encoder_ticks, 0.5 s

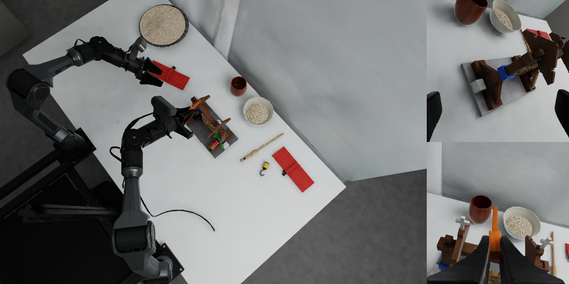R joints 57 110 -93 -68 55 73, 405 27 283, 90 4 -43, 13 -97 18, 9. L joints 17 100 -66 -68 59 64, 418 241 199, 49 -71 -51, -37 -70 62, 99. Camera 259 -277 1132, 16 20 -97, 77 -64 0
2699,3298,991,1279,2669,2876,9,2237,3182,1302,1275,2718,2778,99

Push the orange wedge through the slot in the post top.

2767,3417,936,1227,2743,3062,0,2237,3182,1302,1275,2718,2778,100
